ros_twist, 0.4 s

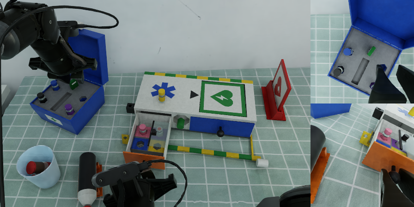R 278 73 41, 89 -1 -46, 15 -94 30, 18. L 479 240 131, 35 -1 -94, -5 -100 -1, 27. Camera 10 22 557, 66 3 -75, 0 -100 -4

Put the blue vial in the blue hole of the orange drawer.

right_twist: {linear: {x: 0.000, y: 0.000, z: 0.000}, angular: {x: 0.00, y: 0.00, z: 0.00}}
right_gripper: {position: 0.000}
left_twist: {linear: {x: 0.023, y: 0.081, z: -0.009}, angular: {x: 0.00, y: -0.01, z: 0.05}}
left_gripper: {position: 0.028}
